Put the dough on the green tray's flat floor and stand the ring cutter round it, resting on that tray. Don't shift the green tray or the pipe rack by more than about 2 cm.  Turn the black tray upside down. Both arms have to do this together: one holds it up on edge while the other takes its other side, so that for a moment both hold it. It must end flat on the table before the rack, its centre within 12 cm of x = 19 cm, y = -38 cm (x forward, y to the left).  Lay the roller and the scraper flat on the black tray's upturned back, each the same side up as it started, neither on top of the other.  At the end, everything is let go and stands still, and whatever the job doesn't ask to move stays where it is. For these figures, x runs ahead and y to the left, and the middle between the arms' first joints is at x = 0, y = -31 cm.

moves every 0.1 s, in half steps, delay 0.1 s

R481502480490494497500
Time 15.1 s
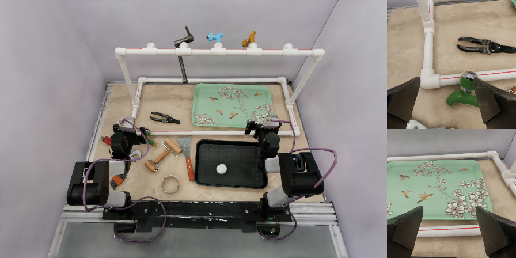C559 R575718391503504600600505497091 L424724385507524597600504491090

R461506459478488494500
R444506441468484491500
R434504430465480489500
R450522439465486489500
R456544436455488486495
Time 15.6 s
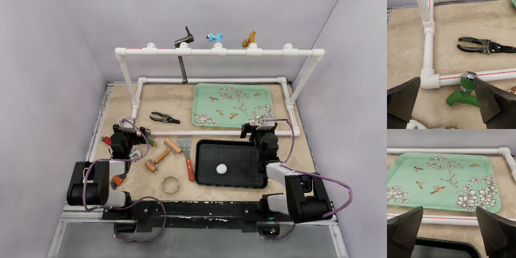C559 R565715383493513599600503506091 L424724385507524597600504491090

R457546434452488484495
R461528443461490484500
R458506444467488486500
R457506441465488485500
R463508447467490488500
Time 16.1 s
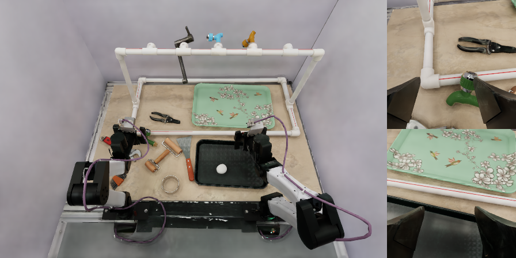C559 R555721371484537592599499517086 L424724385507524597600504491090

R459506442466490487500
R459506438465492489500
R464502445470494492500
R459498442470492492494
R461500439466494490494
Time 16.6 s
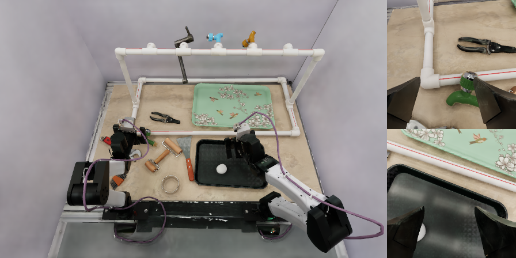C559 R544724360477556579595496531085 L424724385507524597600504491090

R465498448470496492495
R458506444466494490500
R464518443465494489500
R469518450469496489500
R470520455472496493500
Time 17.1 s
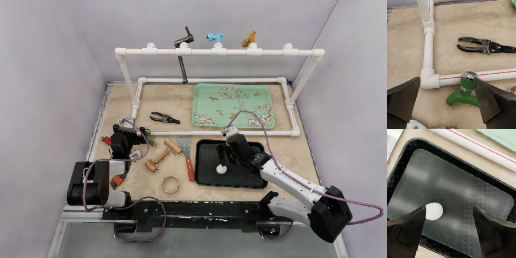C559 R535726349475572564592497540080 L424724385507524597600504491090

R477520464477498496500
R477518471479498497500
R475514474482496499500
R474506481486496501500
R479498488490498501500
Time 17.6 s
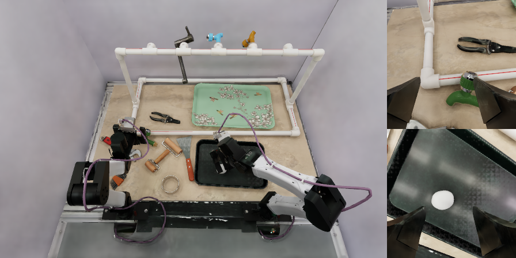C559 R532732342477582552589497545080 L424724385507524597600504491090

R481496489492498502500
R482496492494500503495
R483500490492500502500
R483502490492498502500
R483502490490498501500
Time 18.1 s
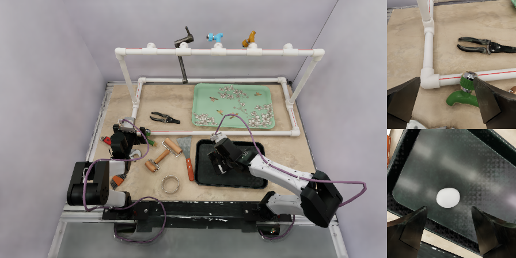C559 R530734340476585547588499547076 L424724385507524597600504491090

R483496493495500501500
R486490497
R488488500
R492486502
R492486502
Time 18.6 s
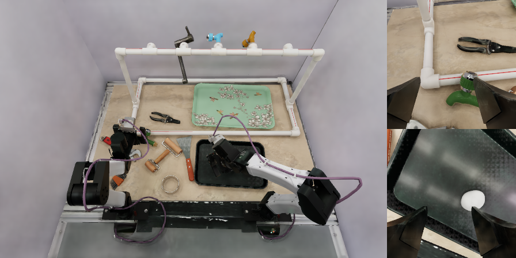C559 R529736338476587544588500548075 L424724385507524597600504491090

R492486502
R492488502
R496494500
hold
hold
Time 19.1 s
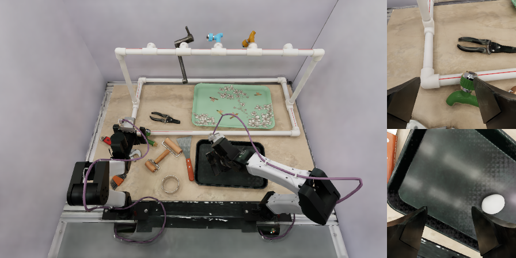C559 R528734339475586545588501547075 L424724385507524597600504491090

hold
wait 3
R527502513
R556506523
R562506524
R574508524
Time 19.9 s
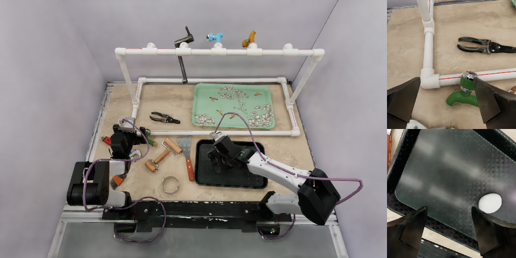C559 R531734341477587544590501544075 L424724385507525597600504491090

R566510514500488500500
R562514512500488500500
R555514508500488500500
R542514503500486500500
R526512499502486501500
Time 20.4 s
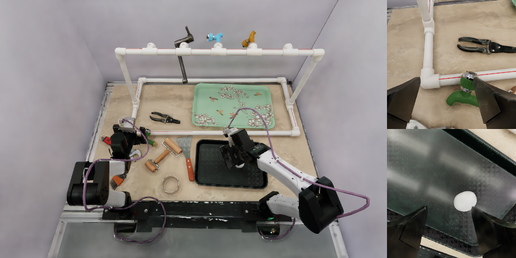C559 R544734346478587544591501542075 L424724385507525597600504491090

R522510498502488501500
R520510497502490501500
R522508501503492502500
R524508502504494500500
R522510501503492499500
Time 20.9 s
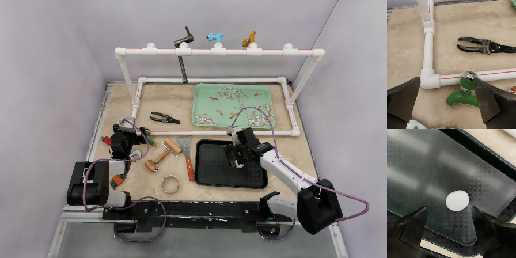C559 R548735347477587544590502544075 L424724385507525597600504492090

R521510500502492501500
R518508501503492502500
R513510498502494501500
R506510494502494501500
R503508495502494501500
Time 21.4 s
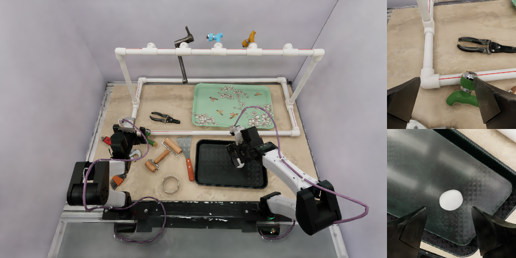C559 R550735348477587544589501545075 L424724385507525597600504492090

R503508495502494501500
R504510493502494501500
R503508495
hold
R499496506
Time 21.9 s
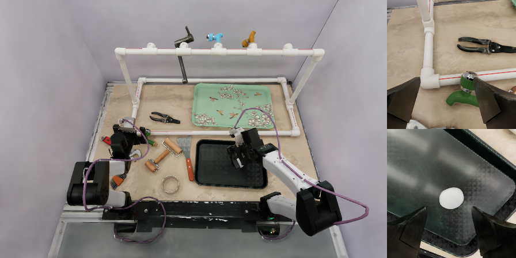C559 R551737346476587542588501547075 L424724385507525597600504492090

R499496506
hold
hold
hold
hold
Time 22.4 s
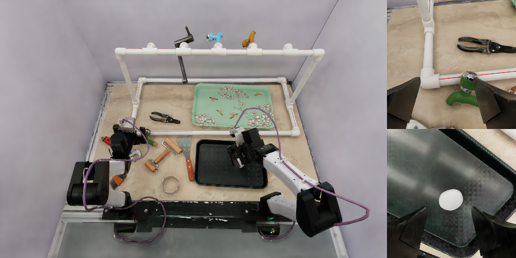C559 R551736347475586544588501547075 L424724385507525597600504492090

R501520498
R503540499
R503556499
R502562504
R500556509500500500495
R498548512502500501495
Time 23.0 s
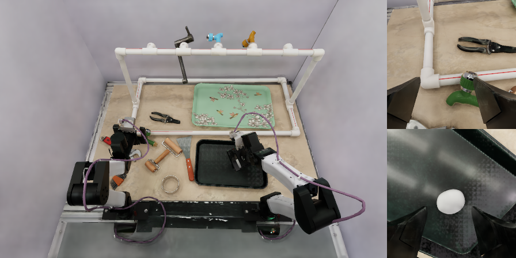C559 R552744346476587543588502547075 L424724385507525597600504492090

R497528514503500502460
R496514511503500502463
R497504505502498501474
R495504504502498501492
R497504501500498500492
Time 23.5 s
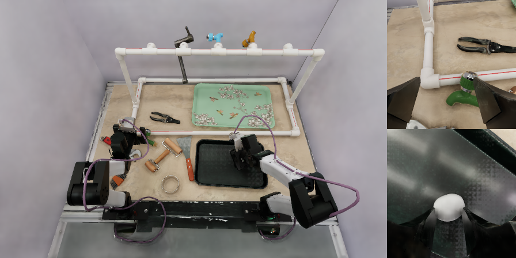C559 R552748347475586544588501547042 L424724385507525597600504492090

R497504501500500500492
R497504501
R498504499
R498468499
R500430500
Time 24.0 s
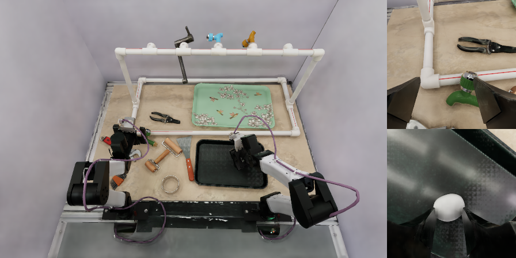C559 R552748347475586545588501547042 L424724385507525597600504492090

R499390518
R495360541
R496390560
R500436560490502497490
R504480558482500495490
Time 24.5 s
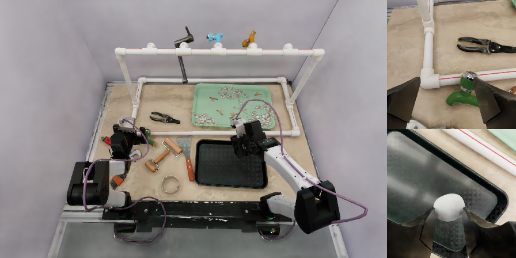C559 R550727357474582551589500546042 L424724385507525597600504492090

R505498532482500495490
R500492548490498497490
R497486563
R493486586
R495492569
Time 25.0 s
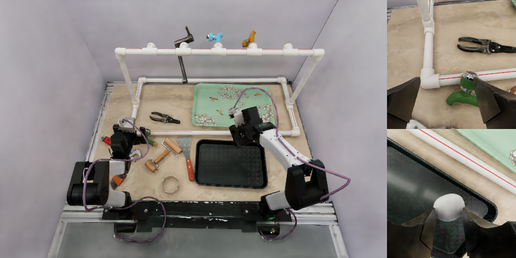C559 R550727368476586545589501546042 L424724385507525597600504492090

R494492568
R493488572
R491486592
R496488571499500502490
R497494565
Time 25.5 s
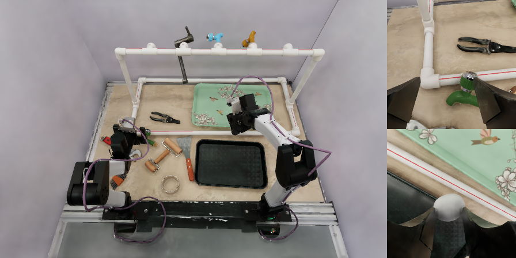C559 R549727383476586545589501546042 L424724385507525597600504492090

R496492567
R493490586
R495494566
R496498560
R497498558494500499490
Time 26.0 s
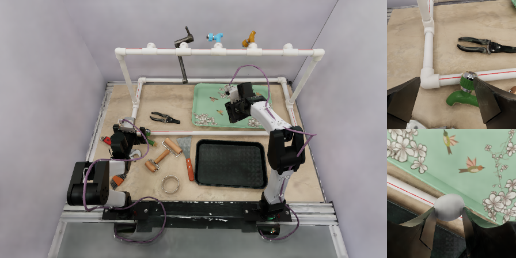C559 R548727398476585546589501545042 L424724385507525597600504492090

R494494579
R498498561
R502512554494500499490
R501524551491500500490
R499522550494500499490
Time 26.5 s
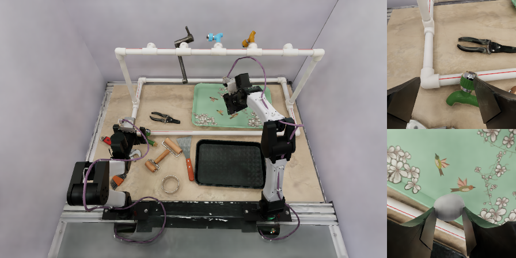C559 R546727412476585547589501545042 L424724385507525597600504492090

R500538541494500499490
R503548520492500498490
R503534511
R503534511
R502528513
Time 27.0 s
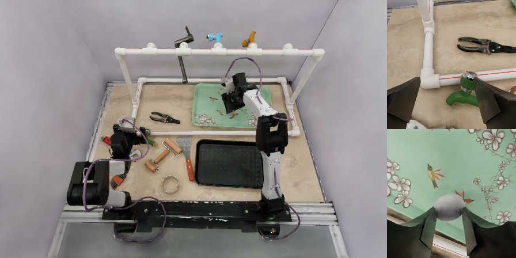C559 R546736418477587543589502545042 L424724385507525597600504492090

R501528514
R502534508
R503540502
R504540500
R503536502
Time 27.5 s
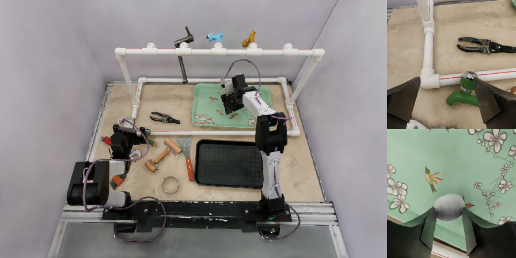C559 R546739419476586545589501545042 L424724385507525597600504492090

R502532504
R502532504
R503532502
R504528500
R504522500
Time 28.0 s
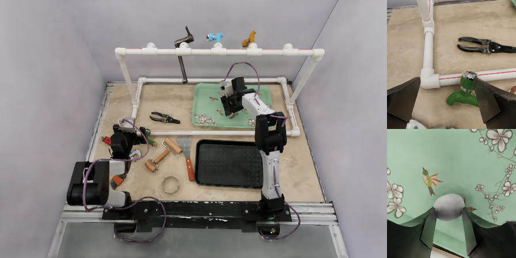C559 R546743419476586545589501545042 L424724385507525597600504492090

R503516502
R503514502
R504514500
R504514500
R503512499
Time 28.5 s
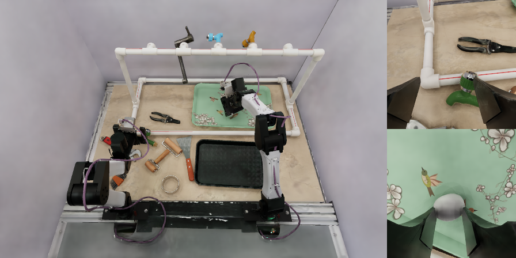C559 R546744419476586545589501545042 L424724385507525597600504492090

R503508499
hold
hold
hold
R499496502
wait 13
R499494502502500501529
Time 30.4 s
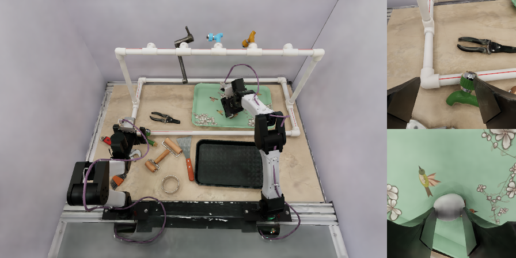C559 R546746419477587544589501545042 L424724385507525597600504492090

R499490502502500501529
R499482502502500501524
R499476502
R496442495
R494412487499498502500
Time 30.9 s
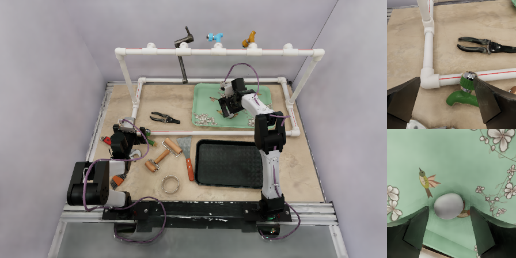C559 R546745420477586545589501545070 L424724385507525597600504492090

R475390456497492501500
R455374429497486501500
R440392404497482501500
R428416397497480501500
R428452392496480500500
